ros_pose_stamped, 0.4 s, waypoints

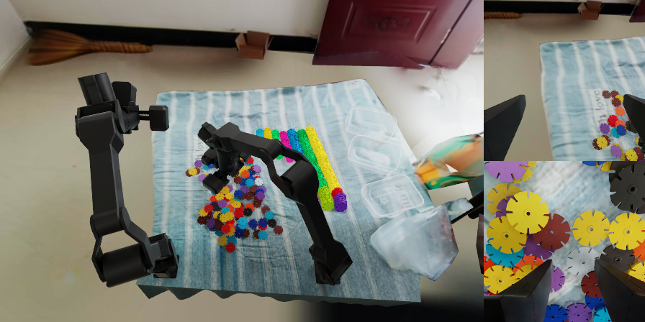R 297 69 15, 1 1 -100, 81 -58 0, 36. L 333 296 300, 78 -2 -63, -2 -100 1, 86. Camera -184 8 862, 55 2 -83, 3 -100 0
right_pose: {position: {x: 0.2975, y: 0.0692, z: 0.0153}, orientation: {x: -0.890, y: -0.456, z: -0.009, w: 0.003}}
right_gripper: {position: 0.0362}
left_pose: {position: {x: 0.3326, y: 0.2962, z: 0.2996}, orientation: {x: 0.902, y: -0.009, z: 0.432, w: 0.008}}
left_gripper: {position: 0.0860}

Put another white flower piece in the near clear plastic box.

right_pose: {position: {x: 0.3082, y: 0.0614, z: 0.0104}, orientation: {x: -0.890, y: -0.455, z: 0.002, w: 0.027}}
right_gripper: {position: 0.0461}
